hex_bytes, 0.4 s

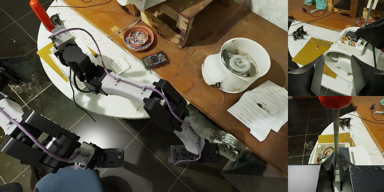R -310 545 433, -63 1 77, 77 -1 63, 5. L -417 516 351, 36 1 93, 93 -2 -36, 50. Camera 798, 0 92 38, 100 0 0

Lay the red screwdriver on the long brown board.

8007FF8007A87F880FFFF8008008008008008006BB
